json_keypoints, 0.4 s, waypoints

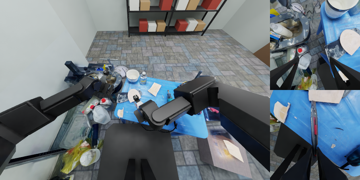R 320 -21 81, 6 5 -100, 52 -86 -1, 14. L 502 223 99, 39 -17 -91, -39 -92 0, 86. Base. Camera 218 25 568, 50 0 -87, 1 -100 0
{"right": {"points": [312.7, -26.9, 200.3, 311.1, -7.0, 80.8, 328.6, -36.0, 80.5]}, "left": {"points": [455.8, 242.5, 207.5, 481.5, 173.8, 98.7, 523.1, 271.4, 98.6]}, "base": [0.0, 0.0, 0.000]}

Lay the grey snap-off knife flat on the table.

{"right": {"points": [308.9, -14.1, 167.3, 309.1, 1.6, 47.5, 324.0, -22.2, 47.7]}, "left": {"points": [455.8, 242.3, 207.5, 481.3, 172.9, 98.7, 523.5, 271.8, 98.7]}}
